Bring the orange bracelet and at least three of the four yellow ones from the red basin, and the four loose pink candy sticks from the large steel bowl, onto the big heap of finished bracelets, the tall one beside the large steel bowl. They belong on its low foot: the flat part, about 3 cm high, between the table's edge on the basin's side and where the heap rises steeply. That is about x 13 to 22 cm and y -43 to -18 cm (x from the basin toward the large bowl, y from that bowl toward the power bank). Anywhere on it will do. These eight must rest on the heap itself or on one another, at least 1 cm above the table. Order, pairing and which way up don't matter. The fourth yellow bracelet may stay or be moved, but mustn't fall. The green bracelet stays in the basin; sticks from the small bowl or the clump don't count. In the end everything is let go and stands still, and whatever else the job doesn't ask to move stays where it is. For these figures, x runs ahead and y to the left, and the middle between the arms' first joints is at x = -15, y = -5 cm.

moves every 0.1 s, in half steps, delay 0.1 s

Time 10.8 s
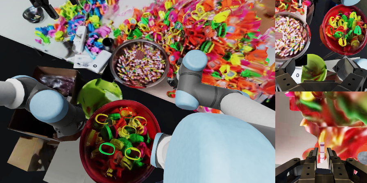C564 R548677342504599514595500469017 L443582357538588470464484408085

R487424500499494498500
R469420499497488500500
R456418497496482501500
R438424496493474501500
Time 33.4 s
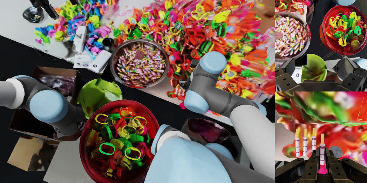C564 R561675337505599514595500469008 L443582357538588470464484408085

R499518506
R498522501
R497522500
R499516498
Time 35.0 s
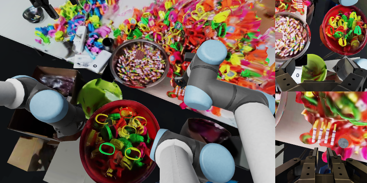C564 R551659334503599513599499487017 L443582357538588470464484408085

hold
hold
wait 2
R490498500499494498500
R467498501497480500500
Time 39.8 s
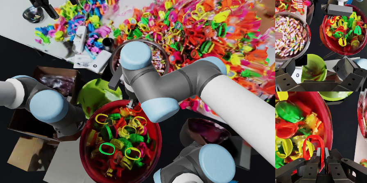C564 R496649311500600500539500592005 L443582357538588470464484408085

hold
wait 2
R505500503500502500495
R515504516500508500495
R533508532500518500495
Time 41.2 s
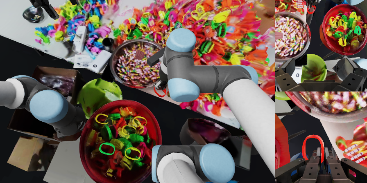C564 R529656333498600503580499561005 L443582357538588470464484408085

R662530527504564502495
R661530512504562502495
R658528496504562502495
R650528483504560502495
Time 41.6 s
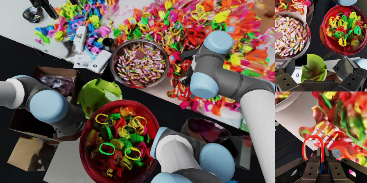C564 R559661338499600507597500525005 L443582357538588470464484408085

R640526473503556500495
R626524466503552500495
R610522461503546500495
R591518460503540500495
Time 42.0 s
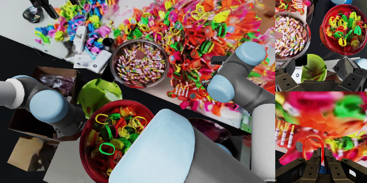C564 R584666333501600509600500490005 L443582357538588470464484408085

R572516465503532500495
R552512472500524500495
R531508481500516500495
R514504492500508500495
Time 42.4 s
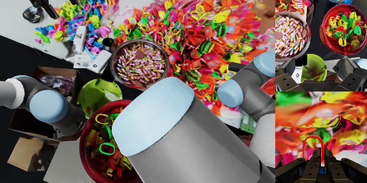C564 R596668327503600510596500471005 L443582357538588470464484408085

R503502498
hold
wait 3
R502510506
R506520513
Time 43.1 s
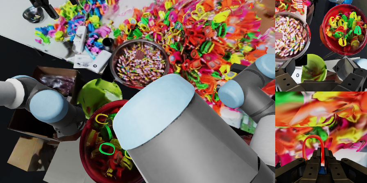C564 R597669326503599510595500469005 L443582357538588470464484408085

R503518513
R501520507
R498520501
R500522500
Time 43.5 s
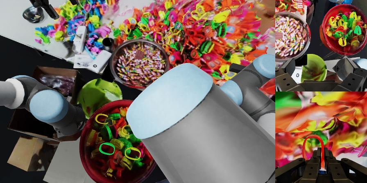C564 R598672328503599510595500469005 L443582357538588470464484408085

R499514498
R499506498500498500514
R500502500500498500512
R500498500500498500512
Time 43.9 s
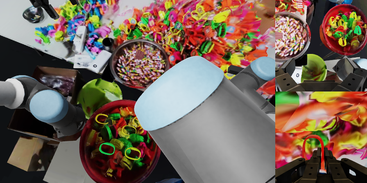C564 R598674328503599510595500469009 L443582357538588470464484408085

hold
R500474500
R501454502
R492432499500496500500
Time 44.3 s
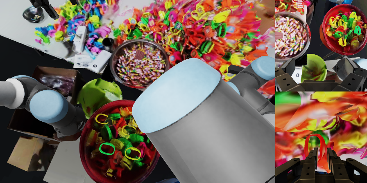C564 R598672328503599510595500469017 L443582357538588470464484408085

R482432497499492498500
R457428488499478498500
R439428482499468498500
R453452486499474498500
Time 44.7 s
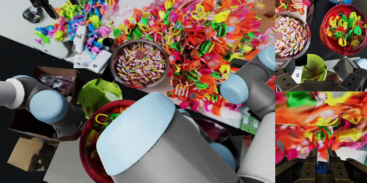C564 R593660326502600509597500477017 L443582357538588470464484408085

R479478496499490498500
hold
hold
hold
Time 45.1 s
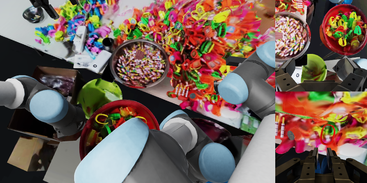C564 R589656325502600508599499484017 L443582357538588470464484408085

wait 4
R496500501500498500500
R482500507500490500500
R462500513500482500500
R437500517498472501500
R417502518498464501500
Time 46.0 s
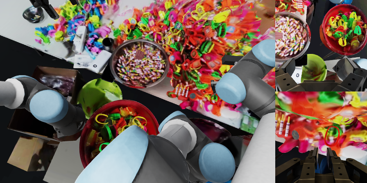C564 R584656327502600509600499492017 L443582357538588470464484408085

R398502517497454500500
R385502513497448500500
R370502504496442498500
R364502493496440498500
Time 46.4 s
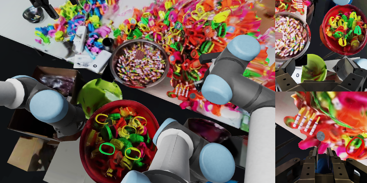C564 R566656330499600507598499521017 L443582357538588470464484408085

R359502480496436498500
R359500467496436498500
R359500454496434498500
R365502444496436498500
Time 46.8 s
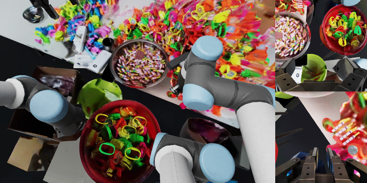C564 R540656326498600504582499557017 L443582357538588470464484408085

R376502435496436498500
R390502429496440498500
R403500426498444497500
R419502427499450498500
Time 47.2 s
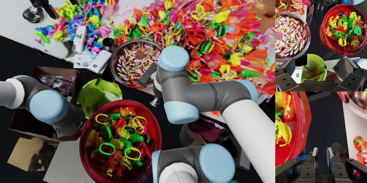C564 R518656314499600501553500585017 L443582357538588470464484408085

R432500431499456498500
R448502442499464498500
R463502453499474498500
R479502471499484498500
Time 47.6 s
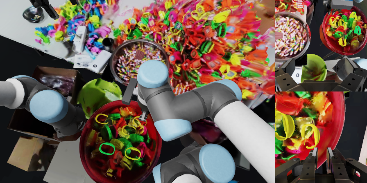C564 R506656302499600500529500596017 L443582357538588470464484408085

R492502486499494498500
hold
hold
hold
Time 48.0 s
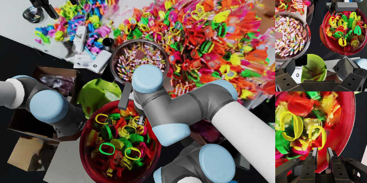C564 R504656299500600500525500597017 L443582357538588470464484408085

hold
R497512502500498500500
R493522503
R491532505500496500500
R490532503500496500500
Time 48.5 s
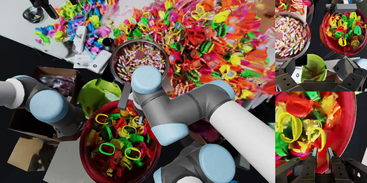C564 R503658300500600500524500597017 L443582357538588470464484408085

R490534503
R491530502500496500500
R496530501
R499532498
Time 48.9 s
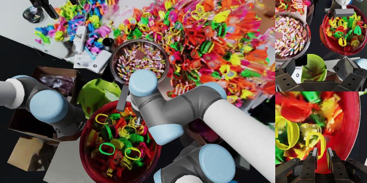C564 R501664301500600500521500598017 L443582357538588470464484408085

R500526497
R500520497
R502514499
R502512499
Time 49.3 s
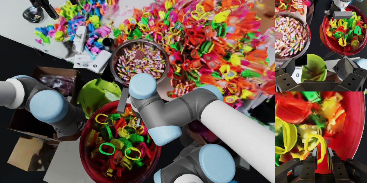C564 R501668301500600500521500598017 L443582357538588470464484408085

R502508499
R502504499500500500483
R502504499500500500483
R502502499500500500483
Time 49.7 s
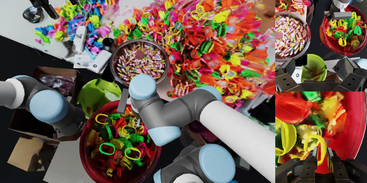C564 R501669301500600500521500598011 L443582357538588470464484408085

R502500499500500500494
R502476499500500500494
R502454499500500500494
R509430505500506500494
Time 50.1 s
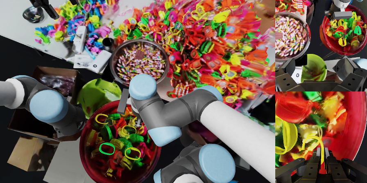C564 R501667300500600500521500598005 L443582357538588470464484408085

R519424508500512500494
R546420519501526502494
R567422526504536502494
R553450522504528502494
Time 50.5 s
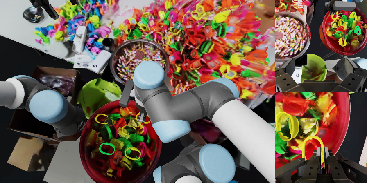C564 R507654302500600500530500595005 L443582357538588470464484408085

R523476510501514502494
hold
hold
hold
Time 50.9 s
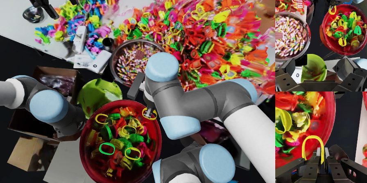C564 R511649304499600501539500592005 L443582357538588470464484408085

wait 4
R502502506500502500494
R512506518500512500494
R528512539501524502494
R546518555501538502494
R566526567502548503494
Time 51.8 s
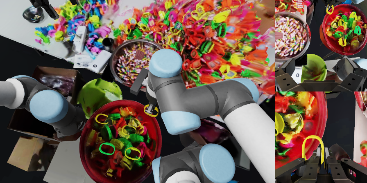C564 R515650309499600502548499588005 L443582357538588470464484408085

R586532575501558502494
R605536577504566502494
R618538574502572503494
R632540563502574503494
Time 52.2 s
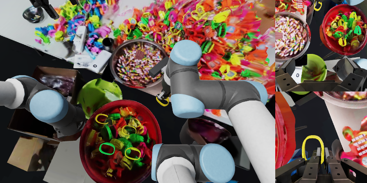C564 R531655322499600504577498564005 L443582357538588470464484408085

R641542551502576503494
R645542538504576502494
R644540523504574502494
R640536509504570502494
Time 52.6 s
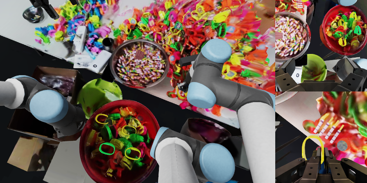C564 R556662332500600508598499521005 L443582357538588470464484408085

R627532496501564502494
R611530488501556502494
R590526484501546502494
R569520484503534500494
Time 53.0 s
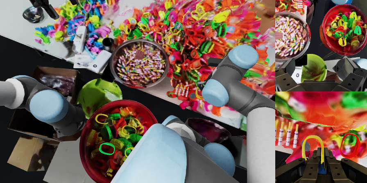C564 R579667332502600509598499482005 L443582357538588470464484408085

R541512488501522502494
R515508493500510500494
R500506497
R497504500
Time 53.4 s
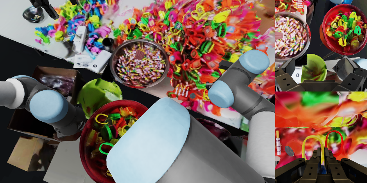C564 R587669330503599510595500469005 L443582357538588470464484408085

hold
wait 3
R502510506
R504520512
R504520512
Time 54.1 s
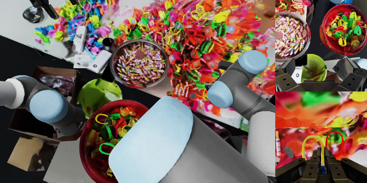C564 R587670331504599510595500469005 L443582357538588470464484408085

R501520507
R498520501
R499520498
R499514498
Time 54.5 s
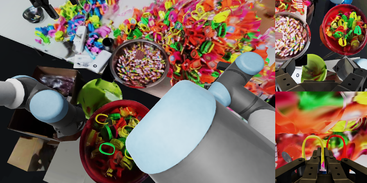C564 R587674332503599509595500469005 L443582357538588470464484408085

R500506500500500500514
R500502500500500500511
R500498500500500500511
hold
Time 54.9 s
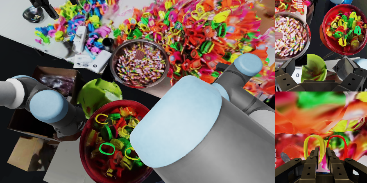C564 R587675332503599509595500469015 L443582357538588470464484408085

R500474500
R500452500
R496442498500496500500
R491450495500494500500
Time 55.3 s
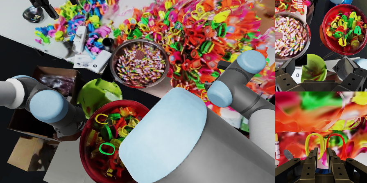C564 R587670331503600509595500469016 L443582357538588470464484408085

R474450490500486500500
R462446484500480500500
R470462488500484500500
R489482496502492499500
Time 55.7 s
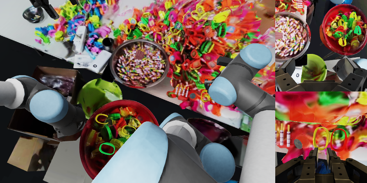C564 R582661329502600509597500477016 L443582357538588470464484408085

hold
hold
hold
hold
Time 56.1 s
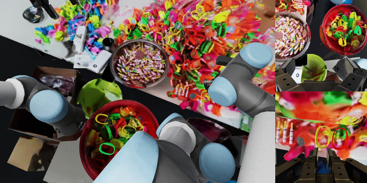C564 R581660329502600510598500479016 L443582357538588470464484408085

R494498502500498500500
R479498506500492500500
R459496510497482500500
R436494513497472500500
R416492513497462500500
R398492510497456500500
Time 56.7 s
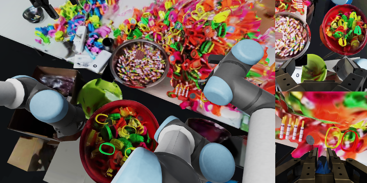C564 R573659331501600509600499492016 L443582357538588470464484408085

R383492504497448500500
R371490495497444500500
R359490484497438500500
R354488471496436498500
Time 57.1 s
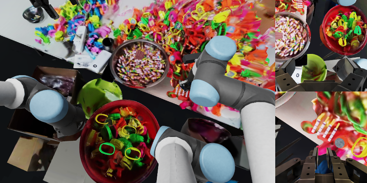C564 R551658331499600507597499524016 L443582357538588470464484408085

R351488455496434498500
R356488441496434498500
R363488428496432498500
R373488417496434495500
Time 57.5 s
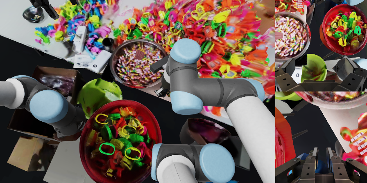C564 R525656322497600504579500562016 L443582357538588470464484408085

R385488410498436497500
R397490406498440497500
R412490406498444497500
R428490409498450497500
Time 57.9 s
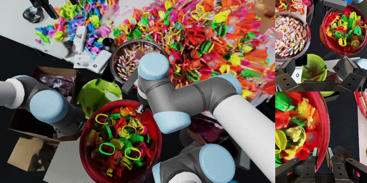C564 R504654306498600501549500587016 L443582357538588470464484408085

R445492418498456497500
R458494431499464498500
R469494448499474498500
R482496468500484500500
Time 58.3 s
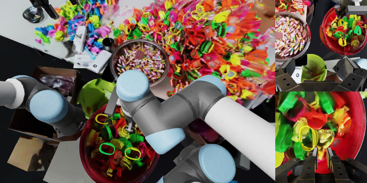C564 R494652292500600500524500597016 L443582357538588470464484408085

R492498486500494500500
hold
hold
hold
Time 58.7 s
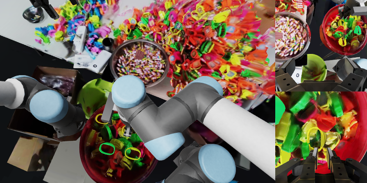C564 R492652289500600500520500598016 L443582357538588470464484408085

hold
R496512501
R491522502500504500500
R488532502
R488532502500506500500
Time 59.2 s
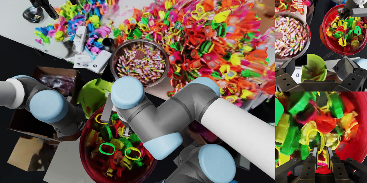C564 R491654289499600500521500598016 L443582357538588470464484408085

R492524499
R496524498
R500528497
R502528499
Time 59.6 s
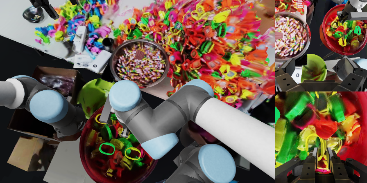C564 R490659289499600500522500597016 L443582357538588470464484408085

R502520499
R502514499
R502512499
R502508499
